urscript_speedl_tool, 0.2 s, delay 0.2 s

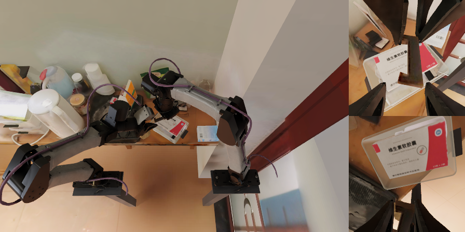R -33 738 429, -6 99 9, 62 10 -78, 22. L -91 758 405, 76 52 38, 44 1 -90, 40. Camera 922, 1 87 50, 100 -1 0

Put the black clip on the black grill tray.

speedl(in_tool([-0.003, 0.001, 0.007, -0.01, -0.02, 0.00]), a=5) # right
rq_move(255) # right
speedl(in_tool([0.000, -0.002, 0.001, 0.00, 0.00, 0.00]), a=5) # left
rq_move(142) # left
